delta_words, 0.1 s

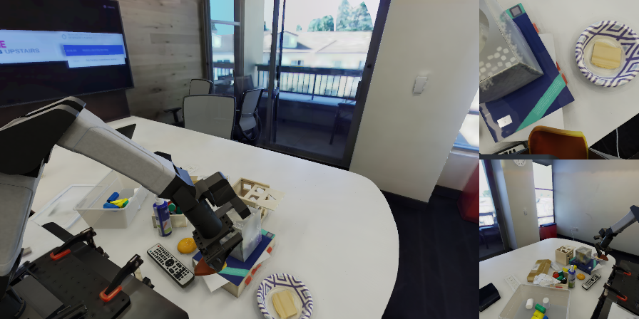R -72 502 430, 37 91 17, 46 -2 -89, 65. Camera 654, 0 44 90, 100 0 0

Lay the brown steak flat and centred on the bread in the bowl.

R right 44 down 8 near 10 tipaway 1 cw 4 tipright 2 close 12
